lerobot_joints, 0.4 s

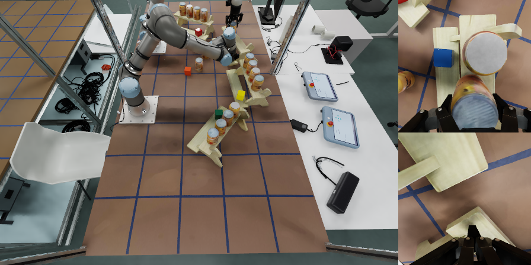R joints 110 -47 80 -142 -79 131, 689 76 60, 22 31 -93, -93 35 -10, 0. L joints -85 -118 -74 -77 90 -105, 695 301 201, -1 0 -100, 94 34 0, 65. Camera 428 -1130 1005, -1 49 -87, 100 0 -1
{"right_j1.pos": 110.0, "right_j2.pos": -46.9, "right_j3.pos": 79.7, "right_j4.pos": -142.1, "right_j5.pos": -78.6, "right_j6.pos": 131.3, "right_grip.pos": 0, "left_j1.pos": -85.2, "left_j2.pos": -118.3, "left_j3.pos": -74.3, "left_j4.pos": -77.2, "left_j5.pos": 90.0, "left_j6.pos": -104.9, "left_grip.pos": 73}

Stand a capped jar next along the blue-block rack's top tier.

{"right_j1.pos": 110.0, "right_j2.pos": -46.7, "right_j3.pos": 79.7, "right_j4.pos": -141.9, "right_j5.pos": -78.7, "right_j6.pos": 131.4, "right_grip.pos": 0, "left_j1.pos": -84.9, "left_j2.pos": -120.9, "left_j3.pos": -71.5, "left_j4.pos": -77.4, "left_j5.pos": 89.9, "left_j6.pos": -104.6, "left_grip.pos": 28}
